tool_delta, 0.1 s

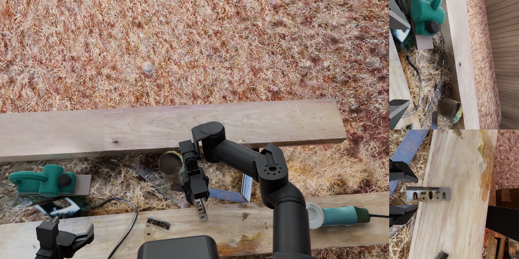R -10 1193 276, 14 86 -49, -96 0 -26, 40. L -387 1066 184, 16 57 81, 98 -1 -19, 107. Camera 1264, -2 91 42, 100 2 0

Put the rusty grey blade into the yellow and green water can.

R499500501500500500460
